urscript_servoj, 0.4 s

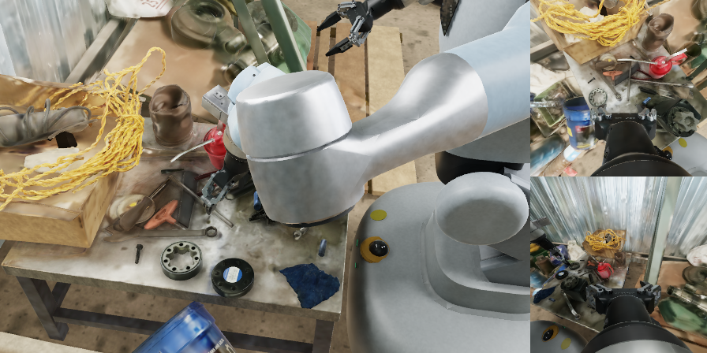R joints -110 78 72 136 17 -33 -40, 300 -325 244, 78 22 -58, 27 -96 0, 104. L joints -32 -53 90 -108 -126 27 -44, 442 71 128, 27 -15 -95, -50 -86 0, 88. Camera 259 756 891, 11 -70 -70, -99 -15 0
servoj([-1.9216, 1.3631, 1.2541, 2.3781, 0.2973, -0.5699, -0.6934]) # right
rq_move(0) # right
servoj([-0.5567, -0.9308, 1.5691, -1.8809, -2.2073, 0.4626, -0.7711]) # left
rq_move(37) # left

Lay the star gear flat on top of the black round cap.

servoj([-0.5765, -1.1107, 1.4650, -2.0969, -2.4773, 0.2135, -1.1138]) # left
rq_move(65) # left
